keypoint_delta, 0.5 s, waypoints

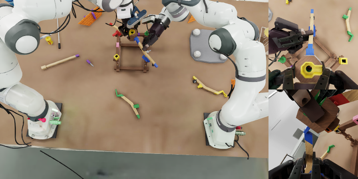R 71 995 625, -55 15 -82, -43 79 44, 17. L 5 943 688, 19 96 -19, -73 1 -69, 57. Camera 1205, 2 94 35, 100 -2 0

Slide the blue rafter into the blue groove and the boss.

R500500500492513506507487492 L499496501491500491509500510
